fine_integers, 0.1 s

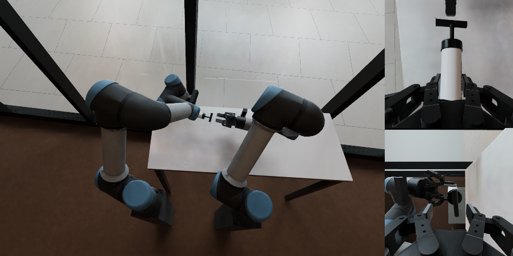R 512 -95 107, 17 98 -2, -1 -1 -100, 55. L 537 58 100, -8 -41 -91, -98 18 1, 32. Camera -130 21 1144, 47 3 -88, 9 -100 1
51225,-9523,10723,-15813,1409,-1340,5495,53694,5837,10046,17835,-21309,3873,3245

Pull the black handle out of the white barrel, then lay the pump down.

51239,-9277,10809,-15803,1447,-1347,5500,54196,6318,11441,17850,-21310,3977,40
